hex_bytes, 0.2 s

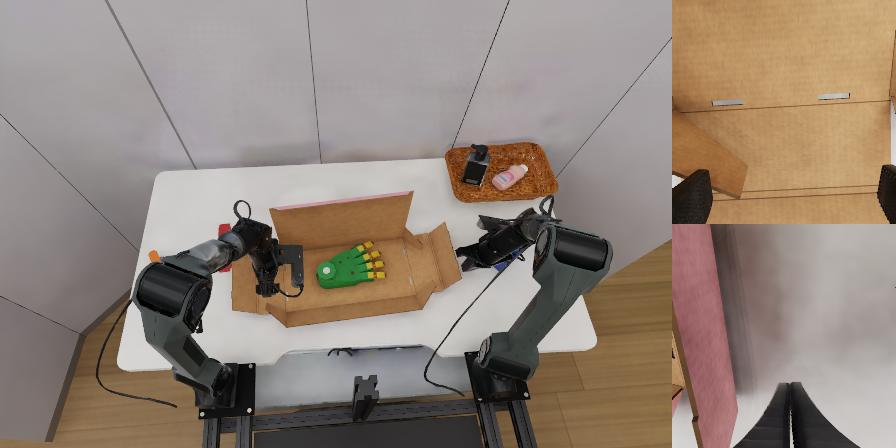R 318 1003 423, -41 91 -5, 91 41 9, 0. L -187 970 392, 1 100 0, 9 0 -100, 91. Camera 1051, -2 88 48, 100 2 0

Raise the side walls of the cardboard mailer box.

8027E479A800800800FFF800800800800800800159
